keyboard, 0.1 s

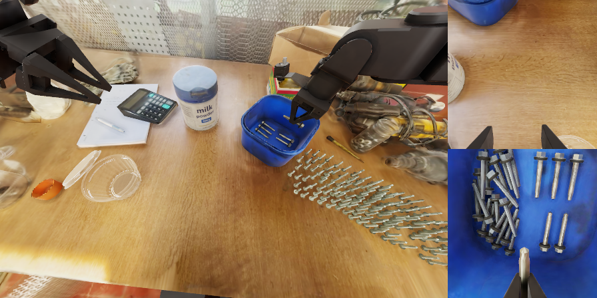R 188 272 258, -13 99 4, 61 5 79, 4. L -215 156 211, 69 72 -6, -5 -3 -100, 33. Base. Camera 410, 1 85 52, 100 -1 0

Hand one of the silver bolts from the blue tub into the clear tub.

R> a13 r6 s1 i2 q1 j3 x4 L> d9 f7 w2 k1 l1
